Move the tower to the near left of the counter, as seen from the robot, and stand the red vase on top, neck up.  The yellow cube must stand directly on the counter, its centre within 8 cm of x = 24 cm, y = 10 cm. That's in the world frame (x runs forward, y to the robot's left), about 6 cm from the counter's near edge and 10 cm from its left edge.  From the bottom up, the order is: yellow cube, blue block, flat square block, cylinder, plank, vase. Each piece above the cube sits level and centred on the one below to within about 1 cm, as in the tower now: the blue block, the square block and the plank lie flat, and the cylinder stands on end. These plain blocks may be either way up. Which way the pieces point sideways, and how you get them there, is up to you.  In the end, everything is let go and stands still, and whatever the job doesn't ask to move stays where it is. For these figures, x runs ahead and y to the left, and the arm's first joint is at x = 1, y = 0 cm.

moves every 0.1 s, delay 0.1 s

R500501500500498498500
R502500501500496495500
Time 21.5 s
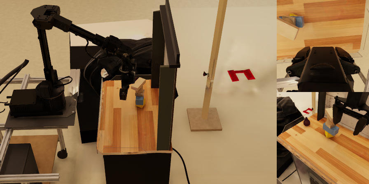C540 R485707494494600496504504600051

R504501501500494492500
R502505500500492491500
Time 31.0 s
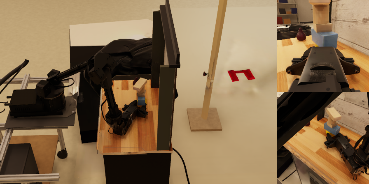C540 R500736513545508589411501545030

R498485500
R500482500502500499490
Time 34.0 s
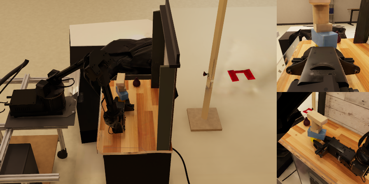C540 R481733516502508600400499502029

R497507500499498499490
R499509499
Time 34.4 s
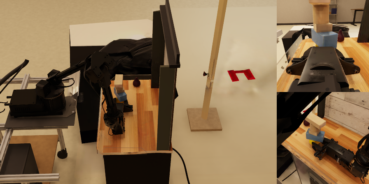C540 R480735516500508600400499500029

R501508498
R501508498
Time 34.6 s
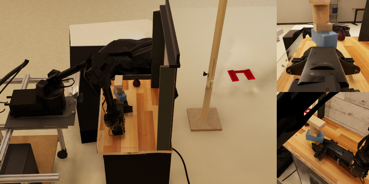C540 R480735516500508600400499500029

R501506498
R502505498
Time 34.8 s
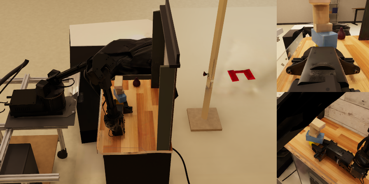C540 R479736516500508600400498500029

R502504498
R501504498
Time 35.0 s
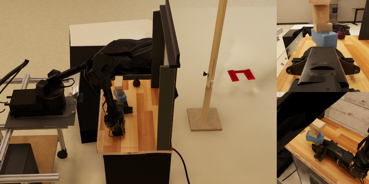C540 R480736516500508600400498500029

R501503498
R501503498
R501504498
R501504498
R501503498
R501503498
R501504498
R501504498
R501503498
R501503498
R501504498499500499523
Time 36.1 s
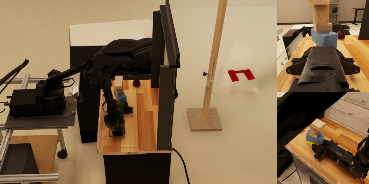C540 R480736516500508600400499500029

R501504498499500499523
R501503498499500499515
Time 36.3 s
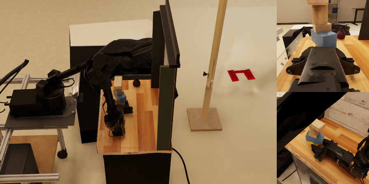C540 R480736516500508600400499500042

R501503498
R501504498
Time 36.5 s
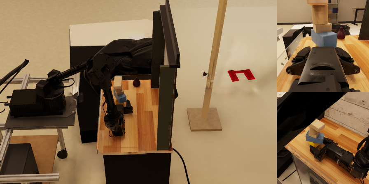C540 R480736516500508600400499500050

R501504498
R502503498
R501503498
R501504498
R501504498
R501504498
R501503498
R501503498
R501503498
R501503498
R501503499
R501503499
R501503499
R501503498
R501503498
R501503499
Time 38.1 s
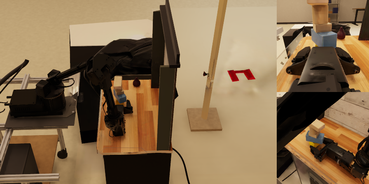C540 R480736516499508600400500499050

R501503499
R500503500
R500503500
R500503500
R502501495499502500500
R503499491498503500500
R502498489
R502498486
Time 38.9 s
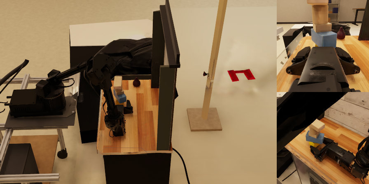C540 R479736515499508600400500499050

R503498481497502500500
R503498478494502499500
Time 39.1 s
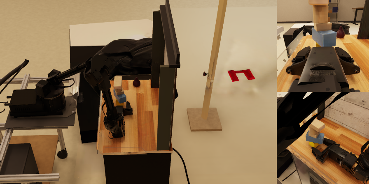C540 R480736512499510600400499499050

R506494474490502499500
R508491472488503499500
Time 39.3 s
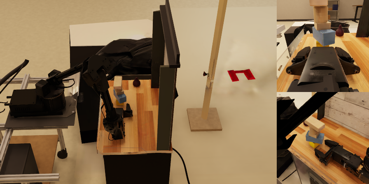C540 R480736508499515599400498500050

R518487476484503498500
R524486481481502499500
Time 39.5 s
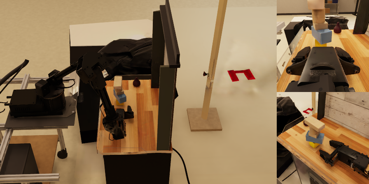C540 R483734503501525597400498502050

R531486490482501498500
R535489497483502498500
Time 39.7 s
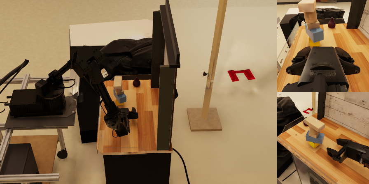C540 R487732500503534594400499504050

R528492502487500498500
R526493511488499498500
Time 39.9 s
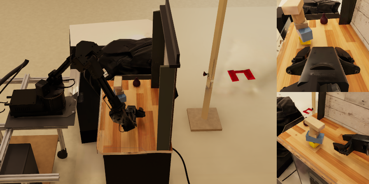C540 R493730500505544590400499506050

R529494518485501499500
R522494517489499498500
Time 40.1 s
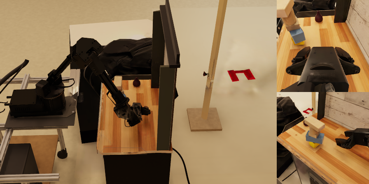C540 R500730502506555583400499508050

R511497525491498499500
R506501531488500501500
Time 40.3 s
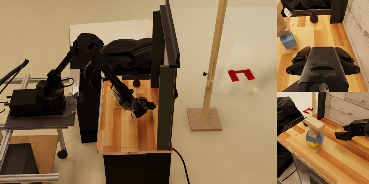C540 R502729505506558581400501507050

R502499531491499501500
R499498535493498501500
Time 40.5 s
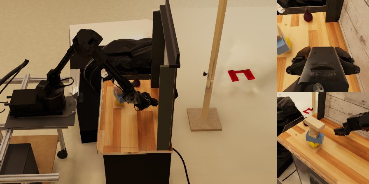C540 R505728511507566575400502507050

R497500537492500501500
R497498536492500500500
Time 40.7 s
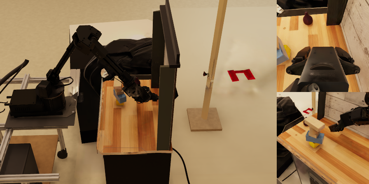C540 R505729515507569572400502509050

R492497537493499500500
R489498537493499500500
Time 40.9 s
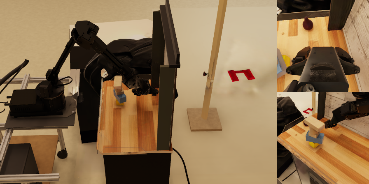C540 R504729524507574566400502509050

R489498531495499500500
R488497527497498500500
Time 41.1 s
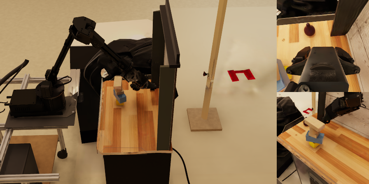C540 R502729530507577563400503508050

R488497523498499500500
R489497521498500500500
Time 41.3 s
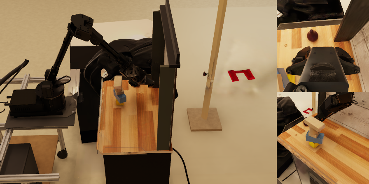C540 R501728534507578562400503508050

R491498516
R493498514
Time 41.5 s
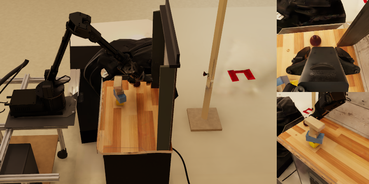C540 R499728537507579561400503508050

R493498512
R494498511499500500500
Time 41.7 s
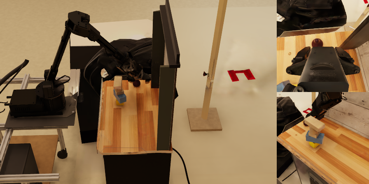C540 R498728539507579561400503508050

R495498509
R495499508
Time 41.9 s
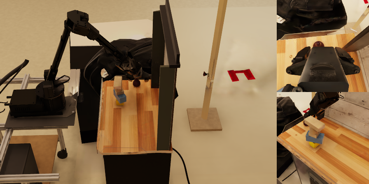C540 R498727541507579561400503508050

R495500506
R496499506
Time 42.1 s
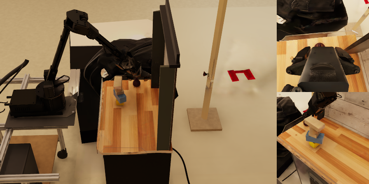C540 R497727542507579561400503507050

R496499507
R497499506
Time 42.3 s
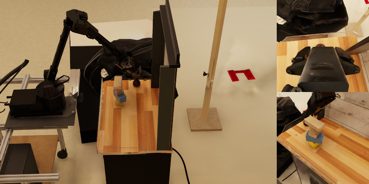C540 R497727543507579561400503507050

R497499504
R498499502
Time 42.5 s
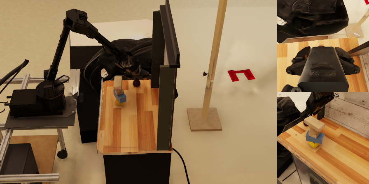C540 R496727544507579561400503507050

R498500501
hold
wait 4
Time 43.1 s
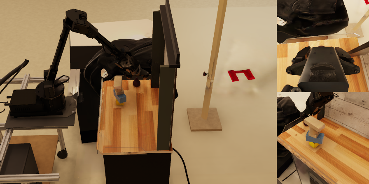C540 R496727544507579561400503508050

hold
hold
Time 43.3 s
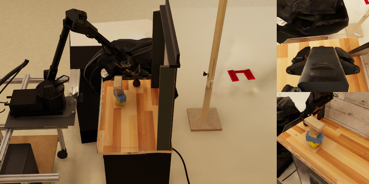C540 R496727544507579561400503508050

hold
R503503502
R506506504500499499500
R505512506
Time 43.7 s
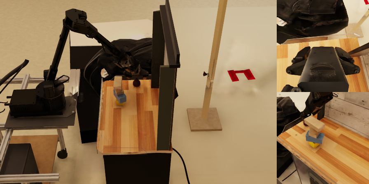C540 R496728544507579561400503508050

R501517506
R500516505
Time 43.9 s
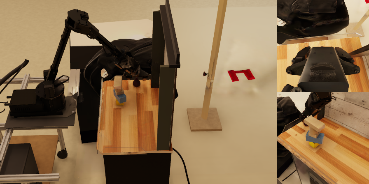C540 R496731545507579561400502509050

R501513504
R502510504
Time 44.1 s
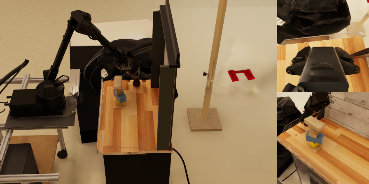C540 R495733546506579561400501509050

R502509504
R502509503
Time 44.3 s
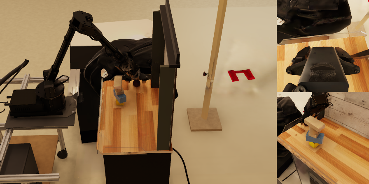C540 R495735547506579561400501509050

R502508502
R502507503
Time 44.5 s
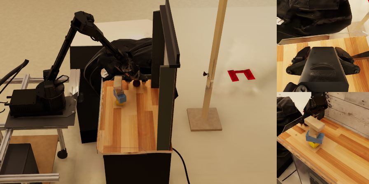C540 R495736547506579560400501509050

R502507503
R502505502
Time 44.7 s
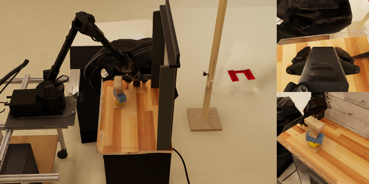C540 R495737548506579561400501509050

R503502501
R503501500
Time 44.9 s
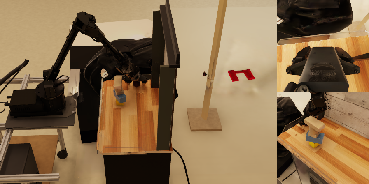C540 R495737548506579561400501508050

R503501500
R502502500
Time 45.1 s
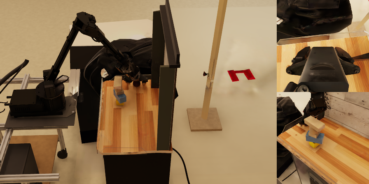C540 R495737548506579561400501508050

R502501501
R502501500
R502501500
R502502500
R502502500
R502501500
R502501500
R502502500
R502502500500500499494
R502501500500500499494
R501502500500499500488
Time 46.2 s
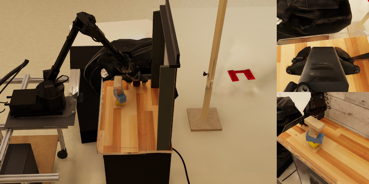C540 R496737548507579561400502509045

R501502500500499500488
R502501500500499500488
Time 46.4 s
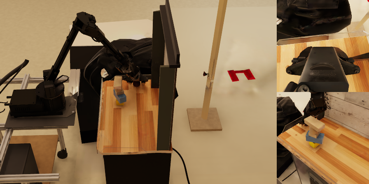C540 R496737548507579561400502509036

R501501500500499500488
R502501500500499500488
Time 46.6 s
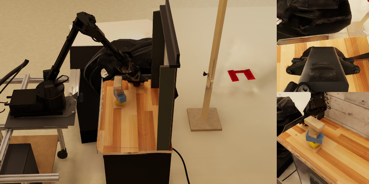C540 R496737548507579561400502509031

R502502500500499500488
R501502501500499499494
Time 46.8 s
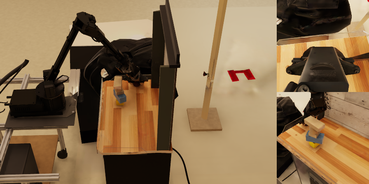C540 R496737548507579561400502509030

R501502500500500500494
R501496501500499500494
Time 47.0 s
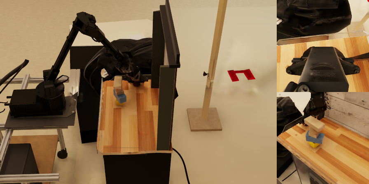C540 R496737548507579561400502509031

R502491501500498499504
R497491500500498501500
